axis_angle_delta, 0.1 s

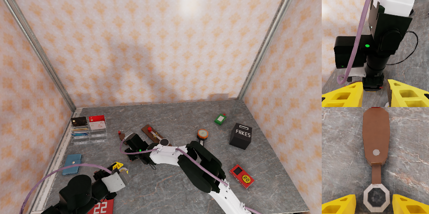R 399 146 15, 55 44 -71, 62 -79 -1, 38. L 201 143 215, 74 -57 -36, -66 -50 -56, 25. Camera -49 8 800, 69 -3 -72, -6 -100 -1

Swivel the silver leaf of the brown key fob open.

right position: 0.0 0.0 0.0; rotation: 0.77 -0.63 -0.02 0.1; gripper: 3.9
left position: 0.0 0.0 0.0; rotation: -0.39 -0.68 -0.62 0.1; gripper: 2.5
